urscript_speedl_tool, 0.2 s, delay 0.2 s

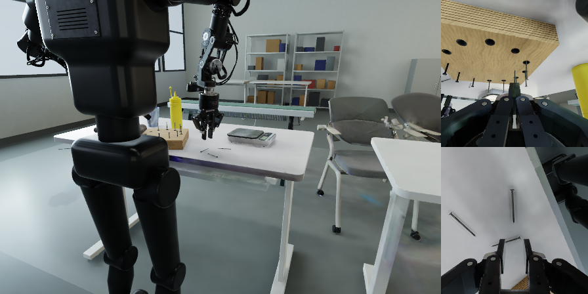R -52 263 946, -7 99 9, -78 0 -62, 25. L -331 226 1135, 70 70 16, -23 0 97, 2. Camera 339, 0 31 95, 100 0 0

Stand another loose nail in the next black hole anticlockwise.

speedl(in_tool([-0.001, -0.001, 0.019, 0.03, 0.01, 0.01]), a=5) # right
rq_move(180) # right
speedl(in_tool([0.007, 0.001, 0.013, 0.00, 0.00, 0.00]), a=5) # left
rq_move(255) # left
